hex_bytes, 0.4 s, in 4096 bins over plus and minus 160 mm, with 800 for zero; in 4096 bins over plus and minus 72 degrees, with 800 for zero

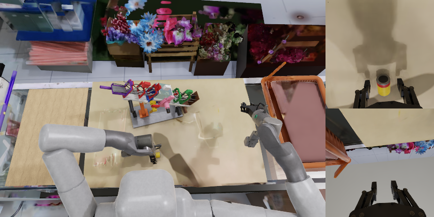R 374 879 401, 5 71 70, -100 -1 8, 28. L -48 1100 225, 13 99 1, -11 0 99, 54. Camera 1125, -1 92 40, 100 1 0

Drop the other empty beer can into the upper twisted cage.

8008008008008008009D78057FE81D80080080040A
